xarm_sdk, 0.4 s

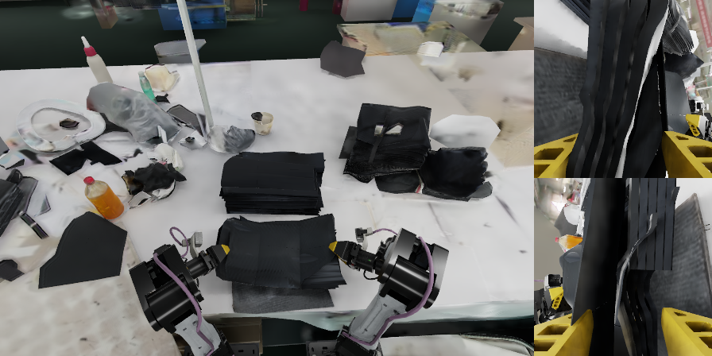R 296 -192 133, 55 78 -31, 10 -43 -90, 45. L 296 180 139, 60 -75 -28, -10 -42 90, 46. Camera -92 41 970, 65 -1 -76, -3 -100 -1
right.set_servo_cartesian([296.3, -191.8, 133.5, -108.9, -18.0, -28.9])
right.set_gripper_position(409)
left.set_servo_cartesian([296.0, 180.1, 139.4, 107.4, -19.0, 32.7])
left.set_gripper_position(414)

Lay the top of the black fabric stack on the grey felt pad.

right.set_servo_cartesian([278.0, -186.3, 114.4, -107.4, -10.2, -29.8])
right.set_gripper_position(61)
left.set_servo_cartesian([281.8, 179.1, 117.4, 107.1, -11.7, 34.2])
left.set_gripper_position(30)
